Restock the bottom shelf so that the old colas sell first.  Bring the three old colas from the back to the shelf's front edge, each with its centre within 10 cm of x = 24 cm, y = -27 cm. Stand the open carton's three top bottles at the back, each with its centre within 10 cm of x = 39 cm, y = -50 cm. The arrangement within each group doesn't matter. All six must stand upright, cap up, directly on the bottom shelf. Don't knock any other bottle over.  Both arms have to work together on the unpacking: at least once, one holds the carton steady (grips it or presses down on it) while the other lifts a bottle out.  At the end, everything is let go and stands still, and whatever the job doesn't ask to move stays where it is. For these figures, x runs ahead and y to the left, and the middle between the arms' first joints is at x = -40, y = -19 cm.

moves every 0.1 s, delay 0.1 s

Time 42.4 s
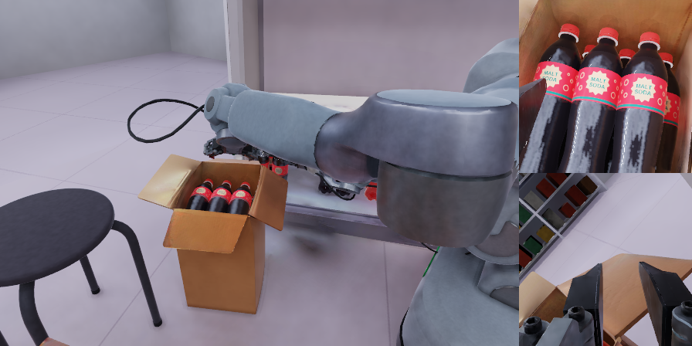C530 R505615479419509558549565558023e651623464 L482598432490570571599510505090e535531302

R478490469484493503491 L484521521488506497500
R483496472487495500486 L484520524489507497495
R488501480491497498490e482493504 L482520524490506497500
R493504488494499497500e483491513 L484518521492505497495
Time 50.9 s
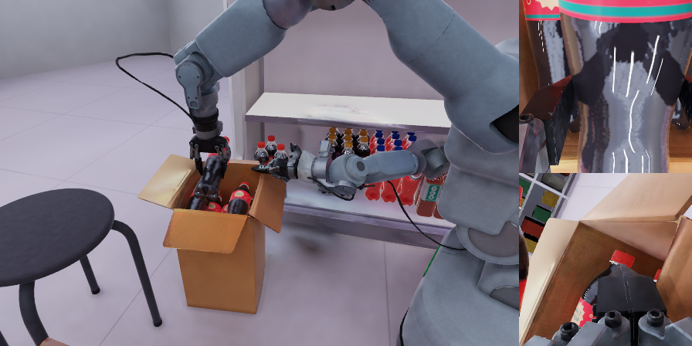C530 R494622463414523545542582539000e640619468 L469612432502599510599499486057e526492373

R503513500 L500491504
R503513500 L500496503
R503513500 L499495503
R503513500 L499495503
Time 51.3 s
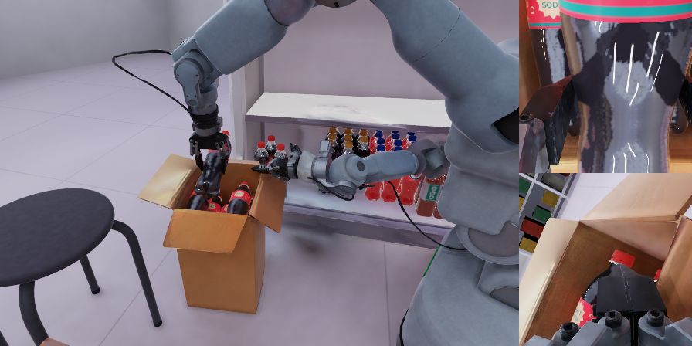C530 R494622463414523545542582539000e640619468 L469609433503599515599499486057e526490370

R503513500 L498495503
R503513500 L498495503
R503513500 L498495503
R503498500 L505493510504501500490
R503483500 L511491517508501499490
R508476501503502499500 L524489528514502497490
R513473503506505502500 L532488536518503496490
R523474503511508501500 L539488542521504495490
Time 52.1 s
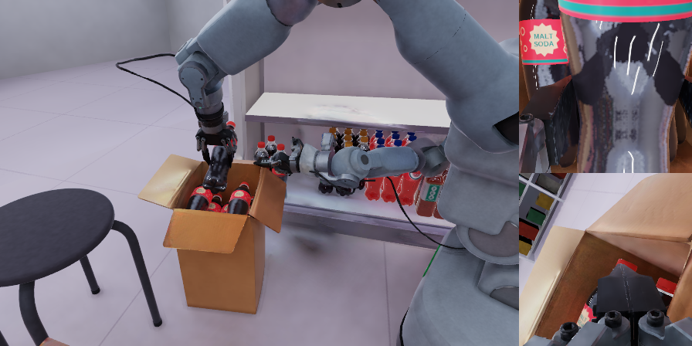C530 R497616464416524549546579540000e638618469 L475607440506596529599499484057e526490363

R531469504515510500500e497499501 L541489545523505495490
R532468505516509498514e500500500 L543491545523505494490e491521467
R531467509518509497511 L544493545523504494490e489526472
R531471514518509496521 L545496545523504494490
